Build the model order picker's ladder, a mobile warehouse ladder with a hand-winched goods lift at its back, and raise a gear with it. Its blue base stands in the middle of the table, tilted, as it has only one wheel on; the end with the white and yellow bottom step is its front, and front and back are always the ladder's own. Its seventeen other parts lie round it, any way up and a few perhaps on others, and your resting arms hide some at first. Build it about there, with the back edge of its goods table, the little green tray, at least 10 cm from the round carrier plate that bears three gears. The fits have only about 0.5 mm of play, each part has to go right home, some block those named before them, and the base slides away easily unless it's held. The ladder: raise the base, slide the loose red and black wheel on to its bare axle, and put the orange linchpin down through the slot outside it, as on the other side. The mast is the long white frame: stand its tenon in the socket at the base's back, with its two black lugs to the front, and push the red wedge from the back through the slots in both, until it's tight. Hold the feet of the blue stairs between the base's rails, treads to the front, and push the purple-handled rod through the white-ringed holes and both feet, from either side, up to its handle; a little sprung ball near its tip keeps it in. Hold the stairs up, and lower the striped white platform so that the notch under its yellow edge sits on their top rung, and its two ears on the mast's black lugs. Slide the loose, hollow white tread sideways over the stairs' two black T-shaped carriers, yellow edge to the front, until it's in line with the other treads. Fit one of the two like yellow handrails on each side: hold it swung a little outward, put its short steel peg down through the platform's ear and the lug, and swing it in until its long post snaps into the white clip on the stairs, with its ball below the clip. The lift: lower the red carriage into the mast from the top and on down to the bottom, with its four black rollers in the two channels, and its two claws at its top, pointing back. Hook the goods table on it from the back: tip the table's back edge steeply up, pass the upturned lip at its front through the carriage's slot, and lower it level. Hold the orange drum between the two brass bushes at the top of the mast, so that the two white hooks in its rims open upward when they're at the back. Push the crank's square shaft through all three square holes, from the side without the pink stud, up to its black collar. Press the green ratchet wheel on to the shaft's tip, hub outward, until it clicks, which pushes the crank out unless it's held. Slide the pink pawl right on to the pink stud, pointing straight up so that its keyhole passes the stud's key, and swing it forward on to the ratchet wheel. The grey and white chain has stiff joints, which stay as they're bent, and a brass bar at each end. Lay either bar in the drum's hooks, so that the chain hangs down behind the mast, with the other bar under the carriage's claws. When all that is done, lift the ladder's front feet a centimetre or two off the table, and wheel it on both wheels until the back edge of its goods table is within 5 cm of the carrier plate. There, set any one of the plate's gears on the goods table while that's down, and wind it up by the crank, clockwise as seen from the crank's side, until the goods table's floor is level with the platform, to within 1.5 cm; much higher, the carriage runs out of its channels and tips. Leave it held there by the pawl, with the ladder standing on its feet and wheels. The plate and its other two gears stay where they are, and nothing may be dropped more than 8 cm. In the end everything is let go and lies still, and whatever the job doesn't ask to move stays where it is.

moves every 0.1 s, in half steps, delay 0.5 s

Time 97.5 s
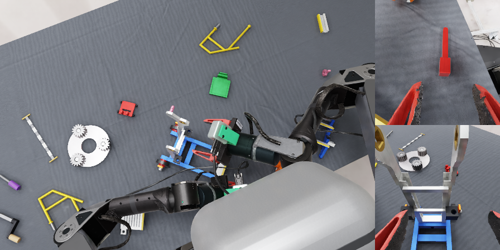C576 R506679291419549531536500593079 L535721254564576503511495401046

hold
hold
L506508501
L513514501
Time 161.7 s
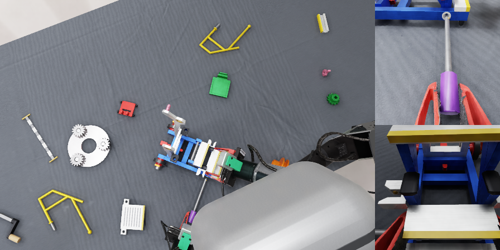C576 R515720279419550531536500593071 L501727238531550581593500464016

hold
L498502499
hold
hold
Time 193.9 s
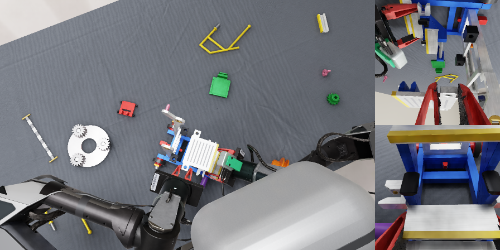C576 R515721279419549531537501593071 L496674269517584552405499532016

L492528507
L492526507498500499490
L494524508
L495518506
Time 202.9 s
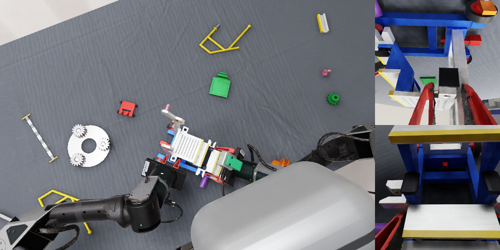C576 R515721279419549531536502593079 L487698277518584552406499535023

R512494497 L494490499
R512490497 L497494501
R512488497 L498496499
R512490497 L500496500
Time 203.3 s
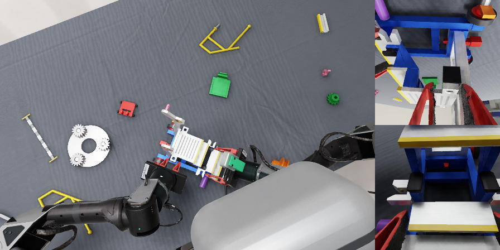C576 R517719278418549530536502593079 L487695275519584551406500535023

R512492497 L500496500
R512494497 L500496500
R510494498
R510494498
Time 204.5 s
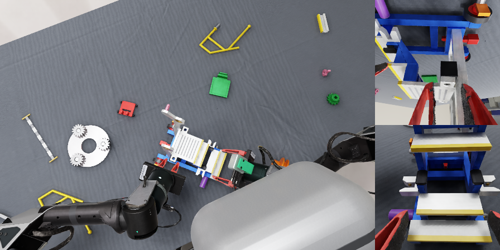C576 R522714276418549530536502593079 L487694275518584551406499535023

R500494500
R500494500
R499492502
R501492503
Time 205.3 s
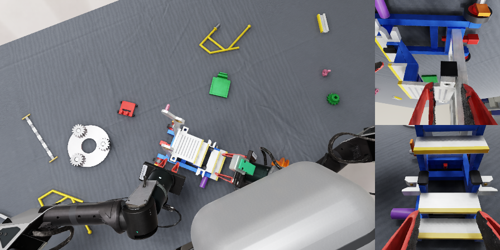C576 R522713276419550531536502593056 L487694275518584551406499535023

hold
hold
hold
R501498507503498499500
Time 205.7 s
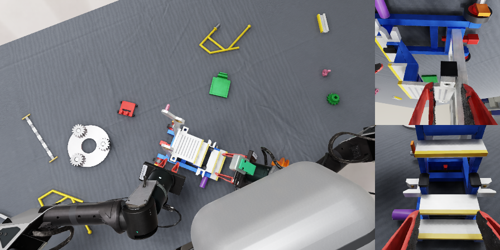C576 R522712276419550531536502593056 L487694275518584551406499535023

R509500519508494493500
R519498535516490483500
R529494553524486476500
R537490568529482471500
R547484579533480467500
R558474586536478464500
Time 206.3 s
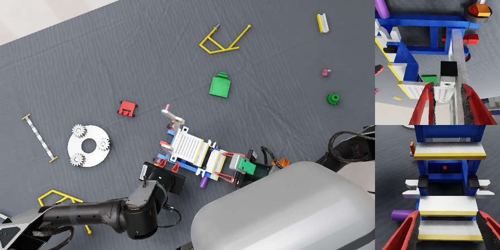C576 R523712277419551530534499594056 L487694275518584551406499535023

R563466584535478463500
R570458583535478463500
R571454575532478464500
R571450566527480464500
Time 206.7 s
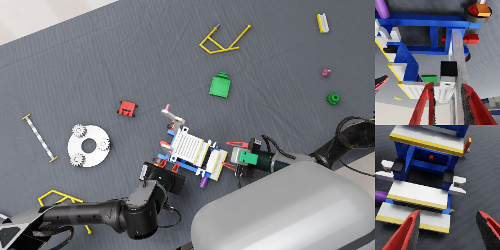C576 R529710288426561529517475595056 L487694275518584551406499535023

R565450554523482469500
R557452544521484474500
R549460531516488479500
R537468521511492485500
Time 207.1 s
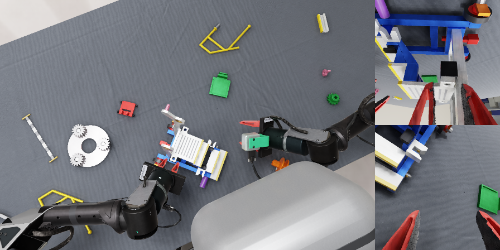C576 R542703302438572532489452587056 L487694275518584551406499535023

R523480513506496492500
R512490508
R504498502
hold
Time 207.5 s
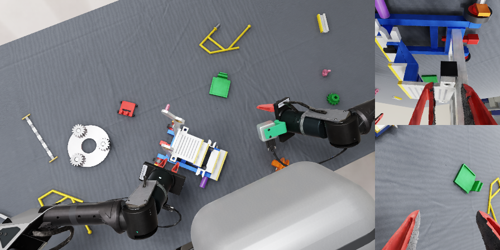C576 R553695310449579535467445577056 L487694275518584551406499535023

hold
hold
R502502501
R501504507501498498500
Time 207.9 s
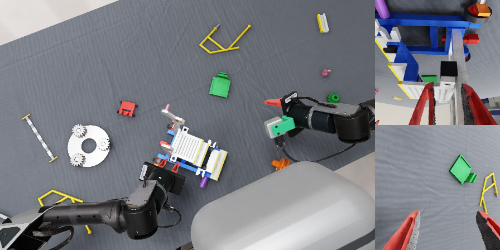C576 R556692312451580536464444575056 L487694275518584551406499535023

R503510517502496495500
R505516527503496493500
R507518534504494491500
R508524539506492487500
R511526547507490485500
R511530553507490485500
R515532559507490485500
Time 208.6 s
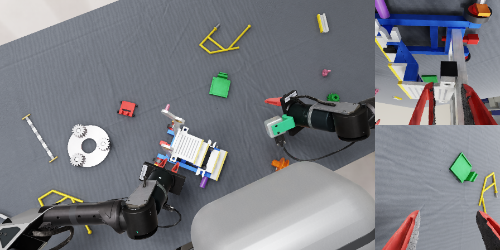C576 R556694314453581536460444573056 L487694275518584551406499535023

R517534563507486484500
R520534566507486481500
R525536571507486481500
R526536573506484483500
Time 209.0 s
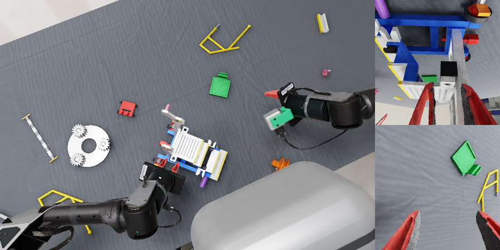C576 R559699323459583537449445566056 L487694275518584551406499535023

R533536577507486481500
R537534578507486481500
R538534577506482483500
R543532579506482483500
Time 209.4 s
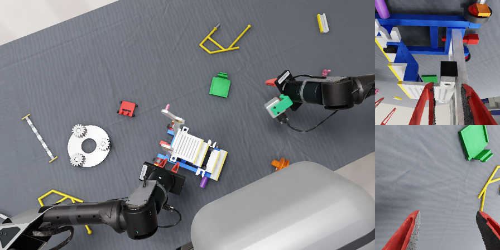C576 R563705336466586537434450556056 L487694275518584551406499535023

R548530582507484481500
R551528581507484484500
R553526577507484484500
R558524575507486484500
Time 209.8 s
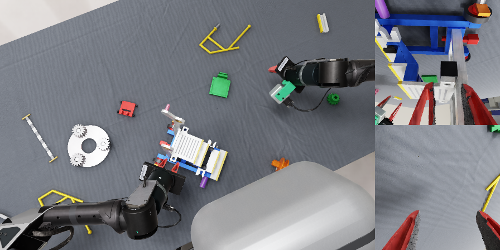C576 R570712351473589537420457543056 L487694275518584551406499535023

R558522571505486485500
R560520567505486485500
R562516566507486485500
R563514564507486485500
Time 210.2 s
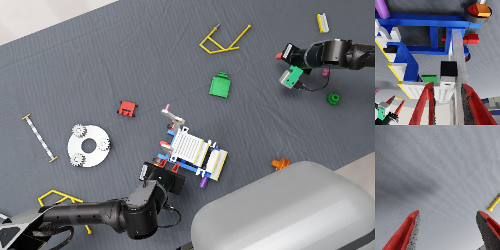C576 R581717367479590539410467529056 L487694275518584551406499535023

R564512558507488485500
R564510553507488485500
R559508549506488487500
R559506545508490488500
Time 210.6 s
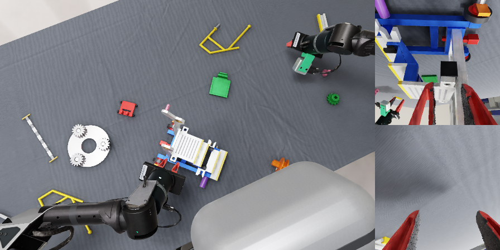C576 R593720380484590540404477515056 L487694275518584551406499535023

R557504539507492490500
R553504533505492489500
R548504531505492489500
R541502525504494491500
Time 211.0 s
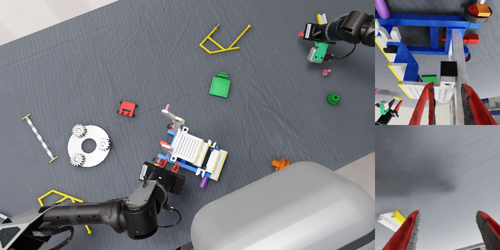C576 R605721391489590543401487503056 L487694275518584551406499535023

R535502520503496493500
R528502515502496495500
R519502511
R513504506501500498500
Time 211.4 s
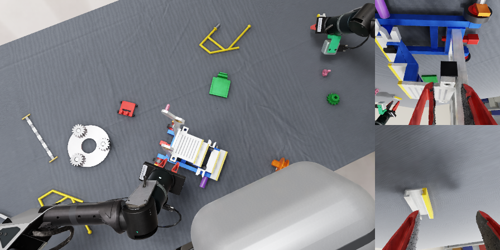C576 R616721399493588547400495495056 L487694275518584551406499535023

R505504502
R500504500
hold
hold
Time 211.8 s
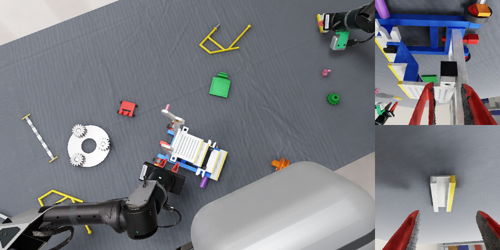C576 R622720402495587548400499492056 L487694275518584551406499535023

hold
hold
L498490495
L494474484
L492468483
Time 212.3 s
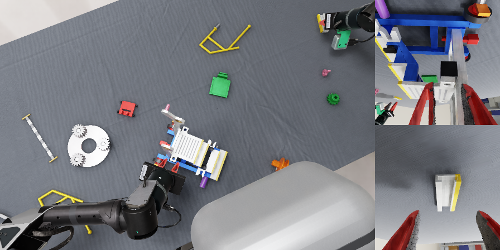C576 R622721402496587548400499492056 L487694275518584551406499535023

L492480494
L495492502
hold
hold
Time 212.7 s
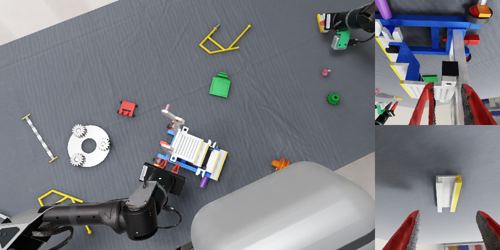C576 R622721402496587548400500492056 L487692273519584551406500535023

hold
hold
R500508504502498501500
R498516508
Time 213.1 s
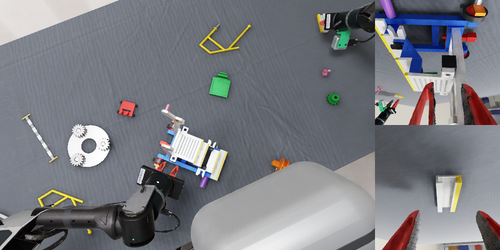C576 R622721402496587548400500492056 L486689272519584551406499535023

R498520505501500498500
R495516506503498499500
R493514506
R500514504
R500512504
R497508503
R497508503
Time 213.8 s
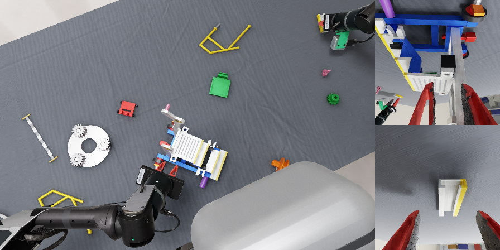C576 R622724404495586550400500491056 L486689272518584551406499535023

R497508503
R498508504
R497508503
R497508503
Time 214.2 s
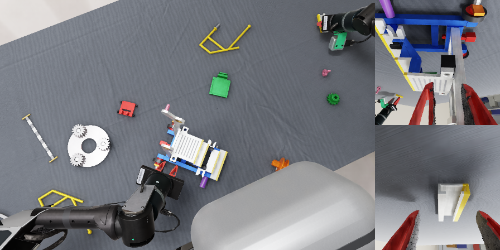C576 R622726405496586551400501491056 L486689272518584551406499535023

R498506504
R498506504
R498506504
R497506501
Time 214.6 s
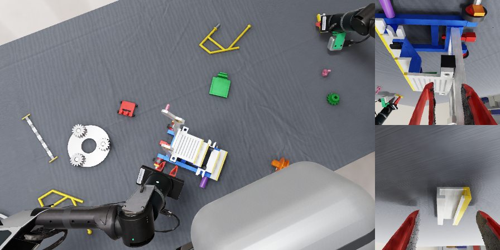C576 R622727406496586551400501491056 L486689272518584551406499535023

R497506503
R497506503
R497506503
R497506503
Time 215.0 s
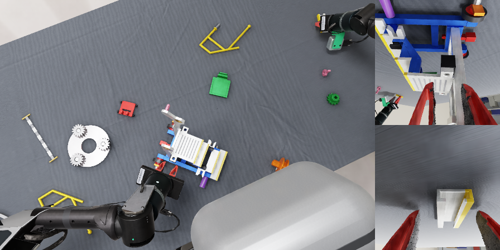C576 R622728406496586551400501491056 L486689272518584551406499535023

R499506502
R499506502
R500504500500500500460
R498502499500500500460
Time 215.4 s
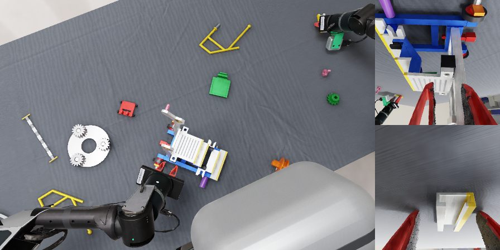C576 R622730407496586551400501491056 L486689272518584551406499535023

R498500499500500500460
R498500499500500500475
R498500499500500500474
R498500499500500500474
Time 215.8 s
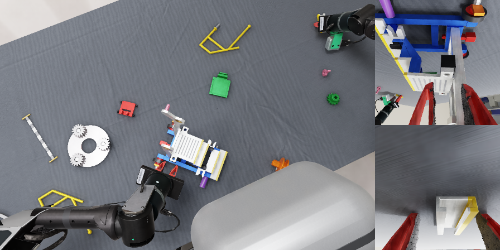C576 R622730407496586551400500490042 L486689272518584551406499535023

hold
hold
hold
hold
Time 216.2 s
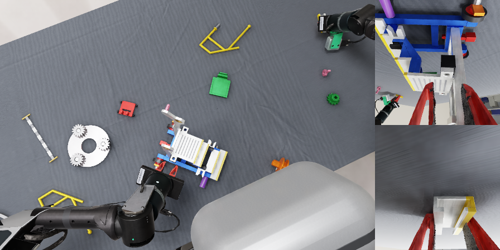C576 R622730408496586551400501491026 L486689272518584551406499535023

L499488497500500500534
L499476497500500500534
L500474500502500501521
L501484503
L502494501
hold
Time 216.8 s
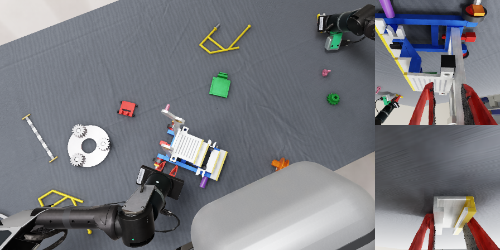C576 R621730407496586551400501490026 L486689272518584551406500535035

hold
hold
R488496497498502504490
R460484486495504511490
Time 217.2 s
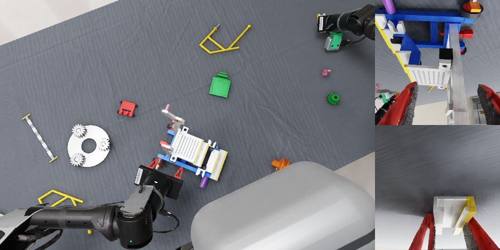C576 R621730407496586551400501490026 L485686272518584552406499534056

R427466473492506518490
R403450462489508524490
R406436459490508522490
R432436462493506516490
R461454475498504510490
R490474493
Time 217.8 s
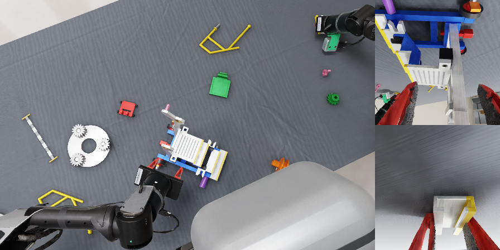C576 R614730403491588547400493495026 L485686272518584552406499534056

R503488503
R506492507
R504492506
R502492505
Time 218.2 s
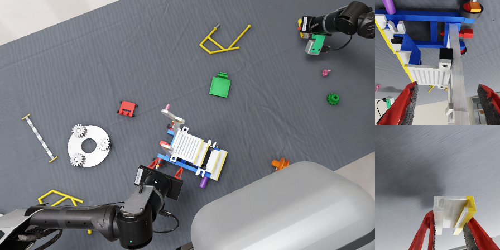C576 R597720395482589542402480500026 L485686272518584552406499534056

R504492506
R502494505
R503496503
hold
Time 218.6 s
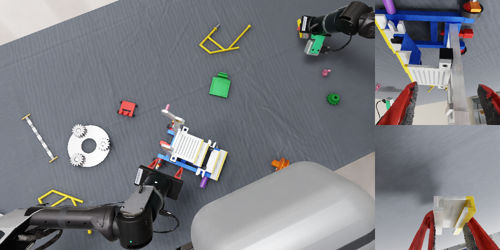C576 R597719395482589542402480500026 L485686272518584552406499534056

R498498499
R492500494497502501490
R480502486497502503490
R464504477497502507490
R453504468493504510490
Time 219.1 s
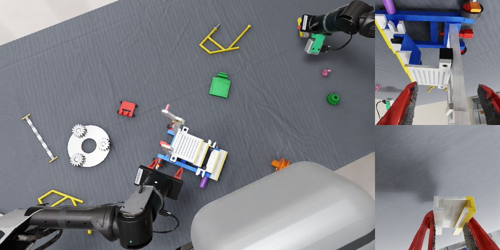C576 R598719395482589543402480500026 L485686272518584552406499534056

R448506459491504511490
R443508452491506511490
R436506442490506513490
R432504433487506514490
R431504424484508515490
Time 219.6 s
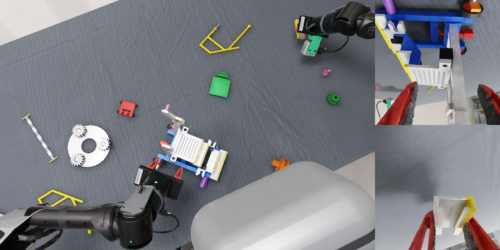C576 R592719392479589541403476505026 L485686272518584552406499534056

R430504417484508515490
R427502409484508515490
R429500401482508516490
R431496396480508515490
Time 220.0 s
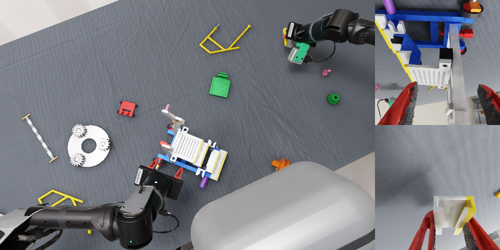C576 R580718382473589536407467513026 L485686272518584552406499534056

R437492392480510515490
R439488388480510515490
R443484384478510514490
R449480382478510514490
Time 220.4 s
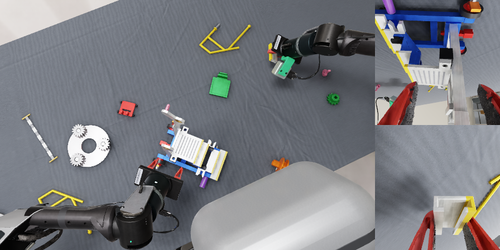C576 R565717365465589528413458525026 L485686272518584552406499534056

R456478381478510514490
R463478380476510513490
R471474381477510512490
R476472384477508512490
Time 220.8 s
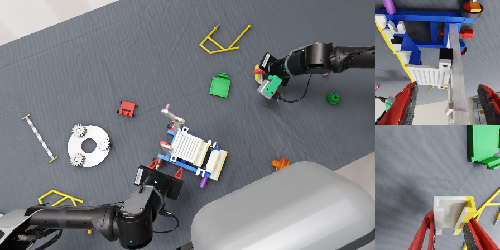C576 R553714344458589519421454540026 L485686272518584552406499534056

R481470388477508512490
R487470395476510509490
R491470399479508508490
R495470405481506509490
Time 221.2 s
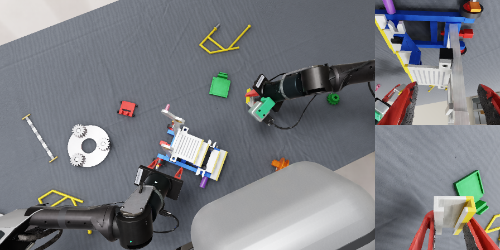C576 R545708322450586510431454555026 L485686272518584552406499534056

R499472411481506507490
R503474422482506505490
R503476431483504503490
R504480443486502502490
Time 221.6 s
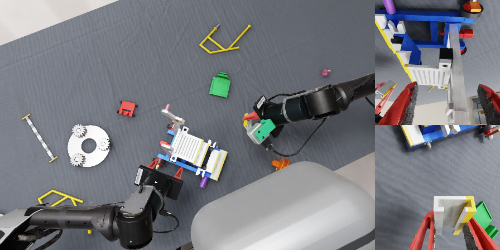C576 R541702302445583501439459568026 L485686272518584552406499534056

R503484455489502504490
R502488466492502503490
R502494477
R501500487
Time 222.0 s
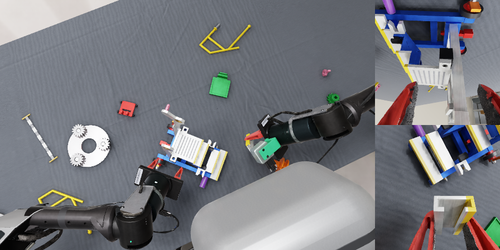C576 R541696287441581494445466576026 L485686272518584552406499534056

R500502491
R501502494
R501502494
R501502494
